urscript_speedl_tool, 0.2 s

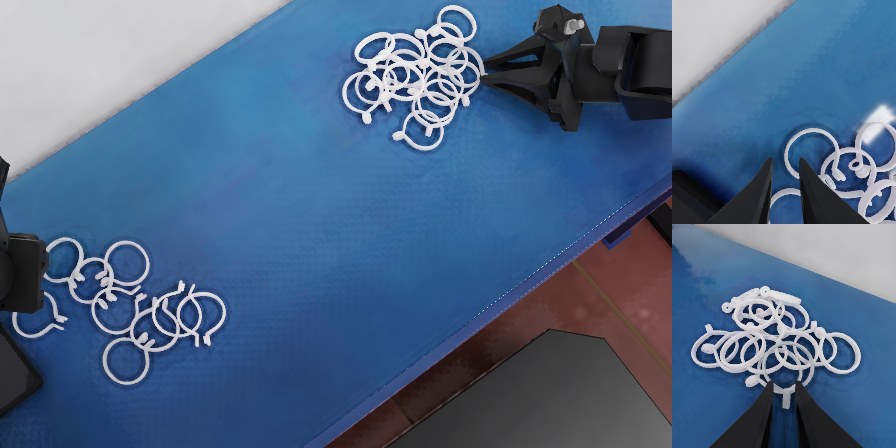R 164 856 394, -85 47 23, 26 0 97, 16. L -300 857 194, 13 93 34, 99 -9 -11, 20. Base. Camera 885, 0 97 26, 100 0 0

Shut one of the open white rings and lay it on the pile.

speedl(in_tool([-0.002, 0.004, -0.005, 0.00, -0.01, -0.01]), a=5) # right
rq_move(206) # right
speedl(in_tool([0.005, 0.004, 0.047, 0.01, 0.01, 0.02]), a=5) # left
rq_move(202) # left
set_base([0.000, 0.000, 0.00])
